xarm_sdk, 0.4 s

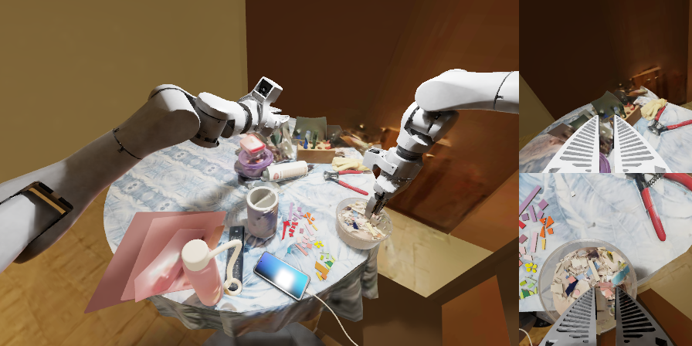R 490 -357 94, 1 0 -100, 50 -87 1, 33. L 679 -53 343, 79 -50 -36, -60 -73 -32, 23. Base. Camera 57 24 647, 75 -1 -66, -1 -100 1
right.set_servo_cartesian([490.1, -357.0, 94.5, 179.6, -0.2, 29.8])
right.set_gripper_position(230)
left.set_servo_cartesian([678.8, -52.7, 342.7, -138.7, -61.2, -77.2])
left.set_gripper_position(161)
base.move(0.0, 0.0, 0.0)

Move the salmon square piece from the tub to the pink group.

right.set_servo_cartesian([492.5, -356.3, 92.5, 179.8, -0.5, 29.7])
right.set_gripper_position(238)
left.set_servo_cartesian([678.5, -52.6, 342.7, -138.7, -61.2, -77.2])
left.set_gripper_position(166)
